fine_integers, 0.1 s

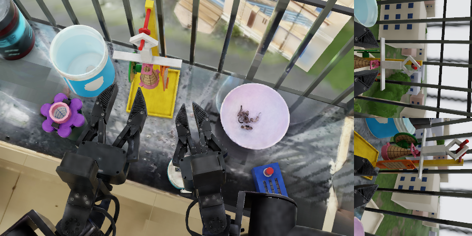R 405 -43 134, 96 -5 -28, -4 -100 4, 15. L 435 69 225, 89 -44 -14, -44 -90 4, 39. Camera 174 34 891, 28 -6 -96, -21 -98 0
40525,-4329,13383,24692,-58,18484,1468,43493,6917,22454,21138,-4497,18116,3925

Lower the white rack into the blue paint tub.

40578,-4348,13571,24677,-73,18521,1472,43883,5574,23607,21324,-4141,18138,4002
